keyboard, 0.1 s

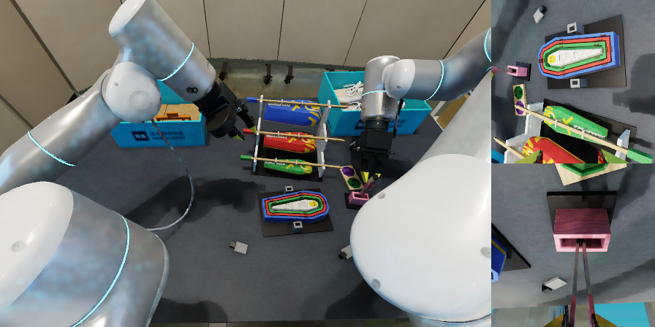R 400 605 401, -13 64 -76, 99 2 -14, 20. L 9 458 467, 57 82 1, -82 57 -2, 40. Camera 736, 0 79 61, 100 0 0

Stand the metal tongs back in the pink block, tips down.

R> f1 x11
